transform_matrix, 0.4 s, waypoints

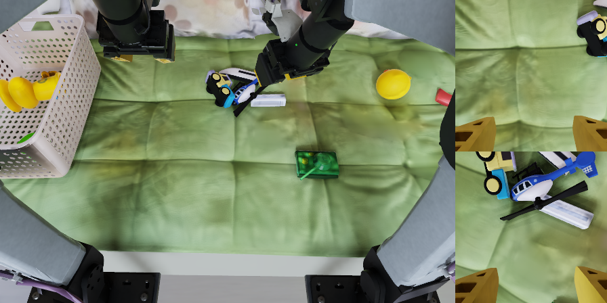R 381 -85 133, 31 31 -90, 44 -88 -16, 51. L 356 152 204, 40 3 -92, -1 -100 -3, 51. Camera -76 1 547, 56 2 -83, 2 -100 -1
right matrix: 0.842 0.443 0.308 0.381 0.350 -0.883 0.313 -0.085 0.411 -0.156 -0.898 0.133; gripper: 0.051
left matrix: 0.917 -0.005 0.399 0.356 -0.017 -1.000 0.025 0.152 0.399 -0.030 -0.917 0.204; gripper: 0.051

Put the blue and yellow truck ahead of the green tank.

right matrix: 0.787 0.543 0.294 0.405 0.409 -0.815 0.411 -0.035 0.462 -0.203 -0.863 0.120; gripper: 0.050
left matrix: 0.889 -0.193 0.416 0.341 -0.157 -0.980 -0.119 0.172 0.431 0.041 -0.901 0.230; gripper: 0.050
